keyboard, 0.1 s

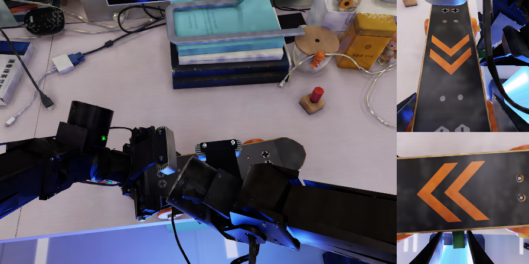R 38 540 173, -6 89 44, 99 0 14, 25. L -42 531 206, 81 58 8, 12 -3 -99, 87. Camera 605, 0 87 49, 100 0 0

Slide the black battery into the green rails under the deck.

R> d2 r13 s1 k1 q1 j2 z40 L> a9 r13 w1 k1 q1 j2
